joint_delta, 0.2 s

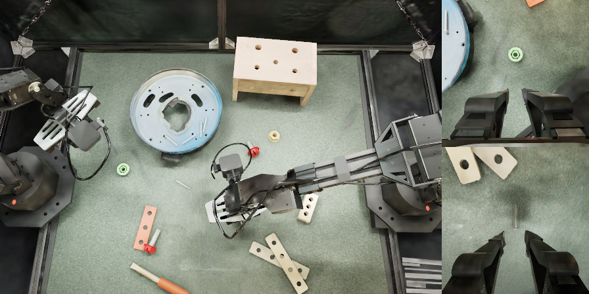R joints 9 22 10 -3 59 86, -63 -51 37, 1 -1 -100, -28 96 -2, 24. L joints 44 -32 54 -15 67 90, 92 306 117, -17 -21 -96, -79 61 0, 15. Camera -181 -7 887, 32 0 -95, 2 -100 0

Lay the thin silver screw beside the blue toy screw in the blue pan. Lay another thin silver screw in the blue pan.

R500509517500475502501 L500500500500500500501
